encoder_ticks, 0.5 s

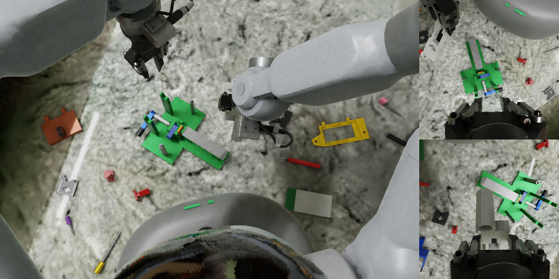R joints 73 73 -125 122 11 -11 -26, 398 -123 376, 25 5 -97, 27 95 12, 44. L joints -61 -75 101 -82 -35 -8 71, 480 50 481, -8 3 -100, -52 85 7, 30. Camera 115 -5 1261, 24 -5 -97, -20 -98 0
2874,2873,624,3441,2172,1927,1752,44,1358,1191,3195,1110,1647,1958,2860,30

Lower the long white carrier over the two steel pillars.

2872,2880,705,3432,2048,1948,1742,0,1358,1191,3195,1110,1647,1958,2860,29
